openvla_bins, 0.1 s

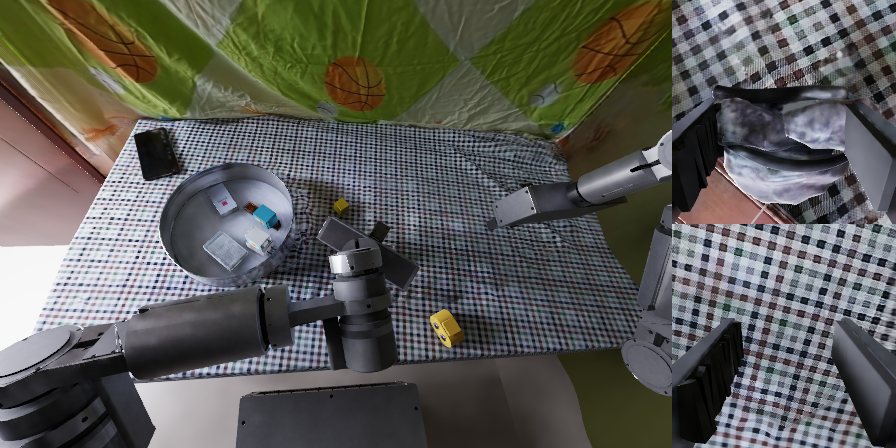R 357 -1 577, -11 27 96, 98 -11 14, 44. L 80 51 590, 20 4 98, 85 50 -19, 51. Camera 580, 7 -46 -88

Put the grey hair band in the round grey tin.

128 128 128 128 128 128 113 120 122 125 129 126 125 118
